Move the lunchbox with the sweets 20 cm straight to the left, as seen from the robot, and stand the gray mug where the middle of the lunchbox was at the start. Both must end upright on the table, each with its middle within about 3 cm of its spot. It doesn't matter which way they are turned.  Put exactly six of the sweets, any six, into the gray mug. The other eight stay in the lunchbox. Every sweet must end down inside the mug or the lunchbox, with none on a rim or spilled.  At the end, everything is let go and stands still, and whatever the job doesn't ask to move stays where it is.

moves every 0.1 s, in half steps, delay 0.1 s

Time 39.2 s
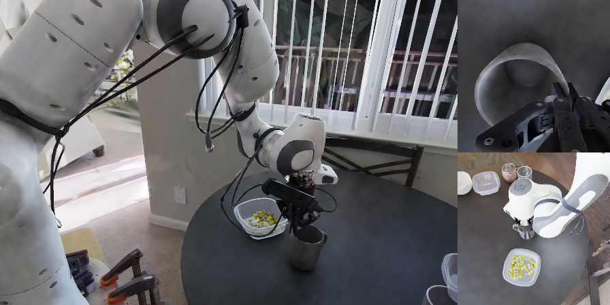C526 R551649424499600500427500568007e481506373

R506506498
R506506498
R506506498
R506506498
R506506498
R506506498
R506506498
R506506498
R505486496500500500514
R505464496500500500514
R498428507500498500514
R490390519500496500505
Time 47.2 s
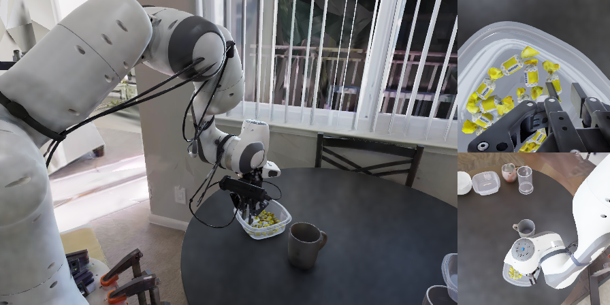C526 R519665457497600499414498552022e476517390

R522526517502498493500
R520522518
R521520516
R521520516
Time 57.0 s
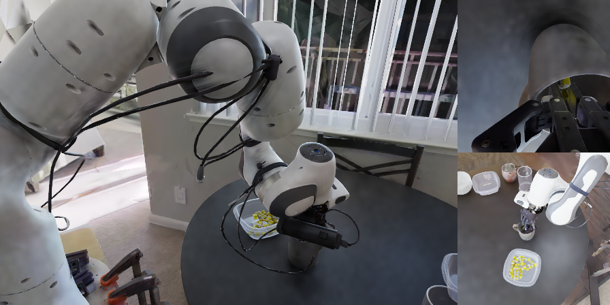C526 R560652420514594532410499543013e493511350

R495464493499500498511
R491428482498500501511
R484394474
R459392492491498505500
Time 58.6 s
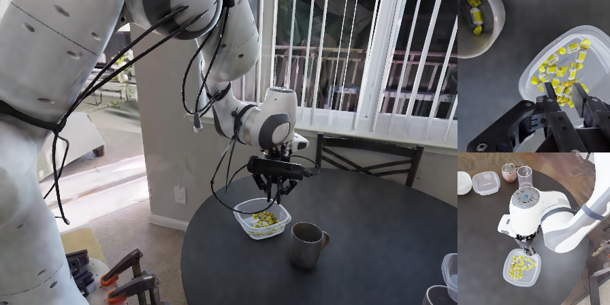C526 R537636446503600507406500533025e475498372

R475512535488502507500
R482512526493504505500
R483510522493504503500
R481508518494506502500
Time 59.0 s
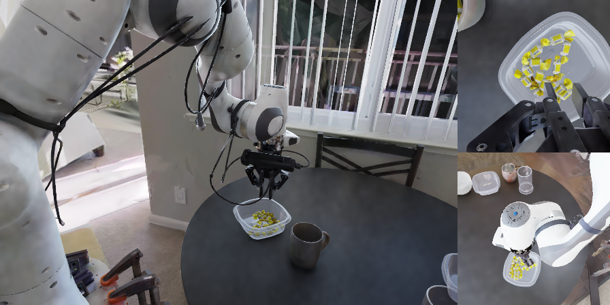C526 R532637453501600503405500532025e474501377

R480504516494506502500
R482502513494506502500
R485502510494504502500
R486502508495504504500
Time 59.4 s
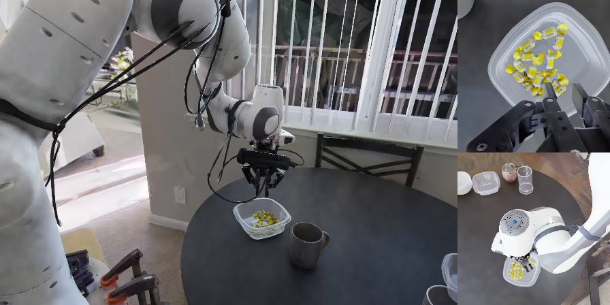C526 R530638457501600502405500532025e474502379

R486502508495504504500
R488502507495506504500
R488502502495506504500
R491500499495506504500
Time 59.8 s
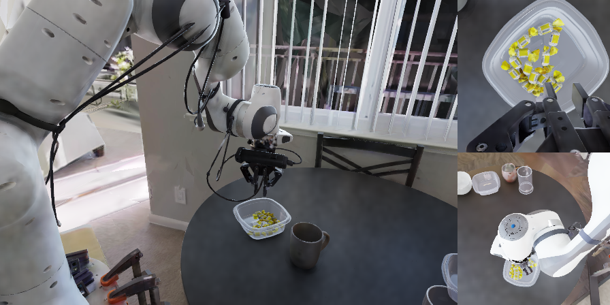C526 R529638459501600502405500532025e474502380

R492500495494504502500
R493500494494504502500
R493500494494504502500
R493500492495506504500
R495500491495506504500
R495500491495506504500
R495500493495506504500
R493500494497506503500
R493500494497504503500
R493500492497504503500
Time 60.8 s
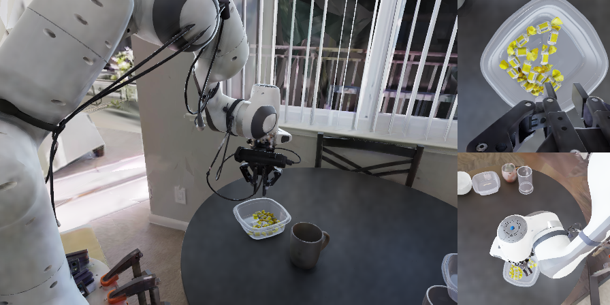C526 R529638459501600501405500532025e474503381

R493500492497504503500
R488526479497506503500
R483552466497508503500
R482558464497508503500
R481572460498510501500
R478578459498510501500
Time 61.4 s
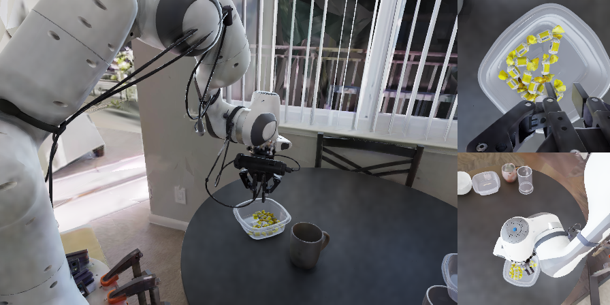C526 R528644456500600500406500534025e475505381

R478564465498510501500
R480564476498508501500
R485558484500508500500
R487554488500506500500
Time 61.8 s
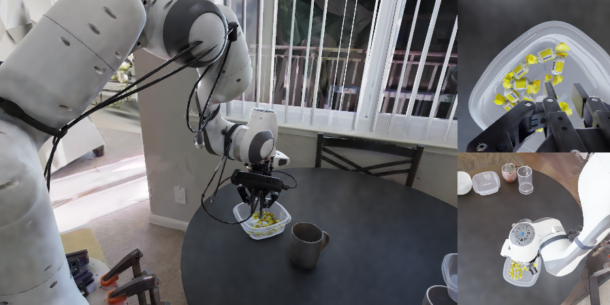C526 R526655452500600500407500536025e477510383

R490546491500506500500
R493540494
R497534497
R498528501
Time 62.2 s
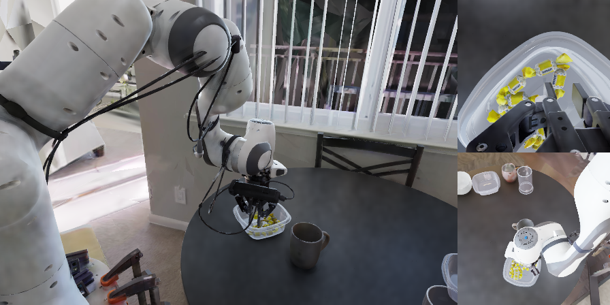C526 R525662451500600500407500536025e478514385

R498524501
R498522501
R500522500
R500522500
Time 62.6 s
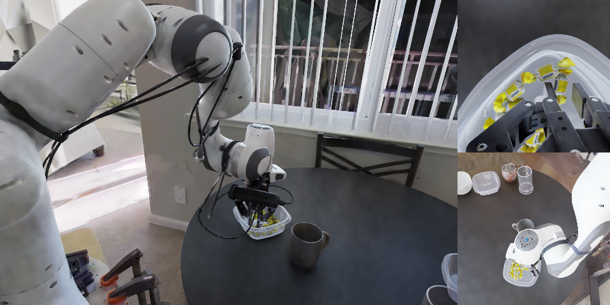C526 R525666451500600500407500536025e479516386

R500518500
R501512502
R498508501
R498504501
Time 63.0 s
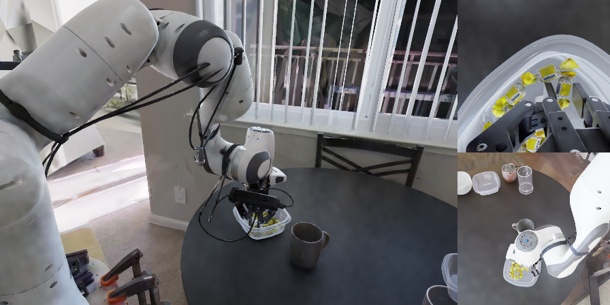C526 R525668451500600500407500536025e480518387

R497504499
hold
hold
hold
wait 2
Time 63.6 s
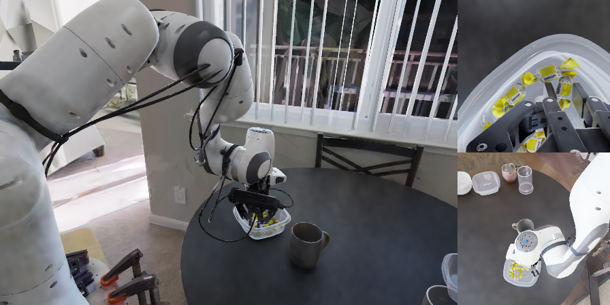C526 R525668451500600500407500537025e480518387

R498502501498502501476
R498500501500502500476
R498500501500500500479
R500500500500500500486
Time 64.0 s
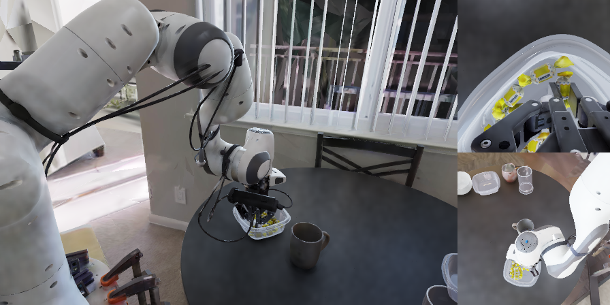C526 R525669451500600500408500538015e480518387

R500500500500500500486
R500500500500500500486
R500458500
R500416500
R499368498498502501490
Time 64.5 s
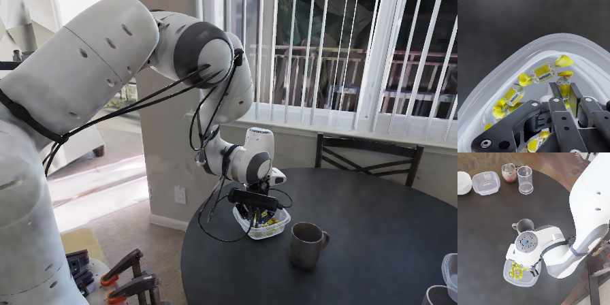C526 R526668451501600500408501538015e479517386

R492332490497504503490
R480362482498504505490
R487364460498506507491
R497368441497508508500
